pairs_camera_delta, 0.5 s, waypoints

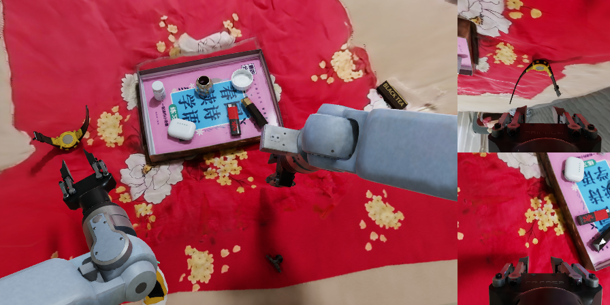R 83 39 1009, -24 21 95, 14 -96 24, 35. L -293 11 935, -47 -55 69, -85 48 -20, 41. Camera 1030, 0 -37 -93

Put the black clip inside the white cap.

R: position x=+15 y=+94 z=-37 rotation rx=-0.8 ry=-2.5 rz=-32.9 grip=+1 | L: position x=+0 y=+0 z=+0 grip=+1
